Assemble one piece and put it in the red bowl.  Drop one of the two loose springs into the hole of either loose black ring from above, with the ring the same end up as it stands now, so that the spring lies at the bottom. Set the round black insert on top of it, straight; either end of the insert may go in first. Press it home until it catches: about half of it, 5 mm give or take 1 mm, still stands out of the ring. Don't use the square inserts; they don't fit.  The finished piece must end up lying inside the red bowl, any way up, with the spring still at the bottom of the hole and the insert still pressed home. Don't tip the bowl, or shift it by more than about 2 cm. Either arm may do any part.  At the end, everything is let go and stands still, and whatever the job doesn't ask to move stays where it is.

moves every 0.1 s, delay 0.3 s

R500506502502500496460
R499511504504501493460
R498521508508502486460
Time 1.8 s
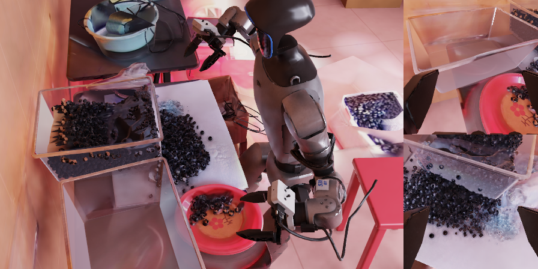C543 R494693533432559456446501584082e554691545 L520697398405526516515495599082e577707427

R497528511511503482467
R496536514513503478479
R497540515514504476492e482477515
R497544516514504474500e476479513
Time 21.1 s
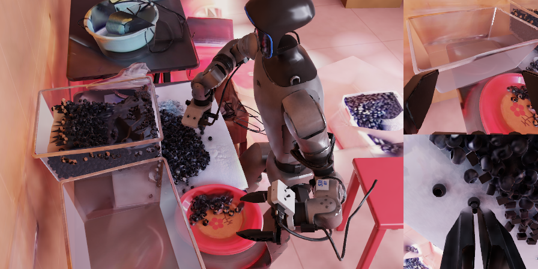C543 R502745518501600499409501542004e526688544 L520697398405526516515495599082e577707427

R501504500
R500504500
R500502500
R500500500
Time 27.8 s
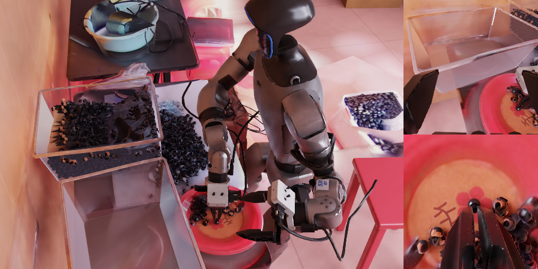C543 R511746431499591458400500502004e509689489 L520697398405526516515495599082e577707427

R501505501
R500500500500500500500
R500500500
hold
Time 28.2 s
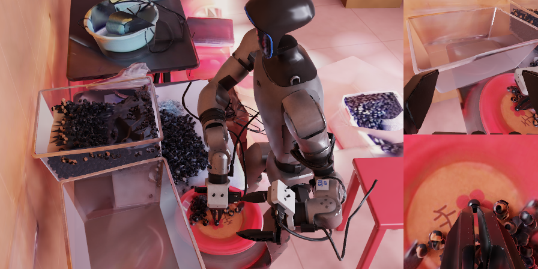C543 R511746431499590457400500502004e509689489 L520697398405526516515495599082e577707427

hold
hold
R500501501500500500517
R500501501500500500517
R500500500500500500511
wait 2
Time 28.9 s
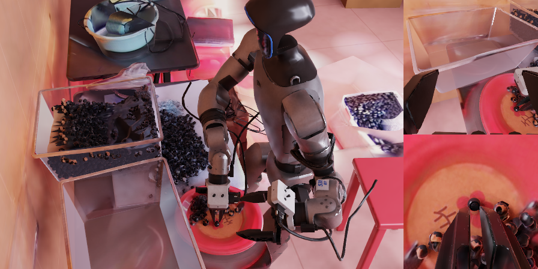C543 R511746430499590457400500502014e509689489 L520697398405526516515495599082e577707427

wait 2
R500492503
R500484505
R501471507
R501464508
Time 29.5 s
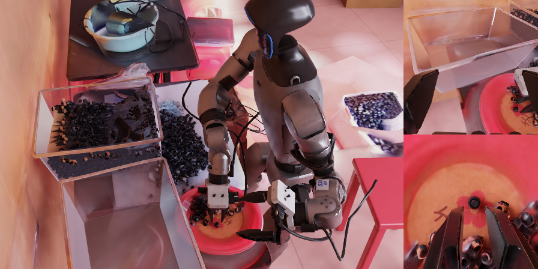C543 R511746431499591457400500502020e509689489 L520697398405526516515495599082e577707427

R501463508
R502465506
R501475504
R501483503
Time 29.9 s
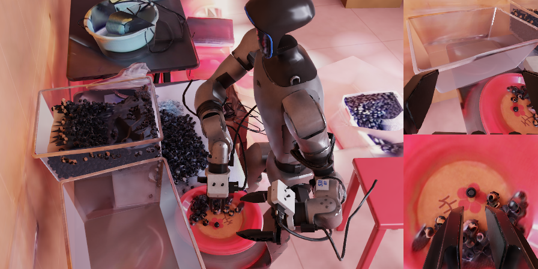C543 R511739433498591458400499502020e507688491 L520697398405526516515495599082e577707427

R500491502
R500495501e496496501
R500498500e496496501
hold
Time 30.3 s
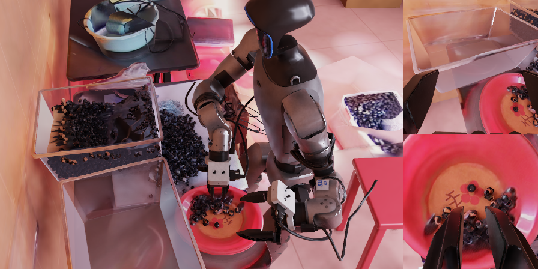C543 R511730435499591458400500502020e506687491 L520697398405526516515495599082e577707427

hold
hold
hold
hold
